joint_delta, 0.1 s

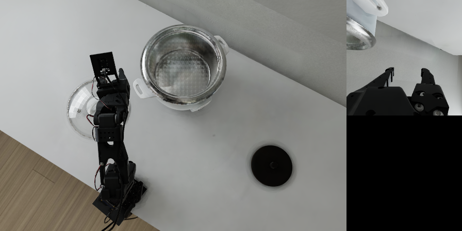R joints -40 -33 5 54 99, 194 169 224, 67 55 -50, -69 71 -15, 36. Camera 65 -112 891, 19 15 -97, 61 -79 0

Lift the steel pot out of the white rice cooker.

R549564456494554501
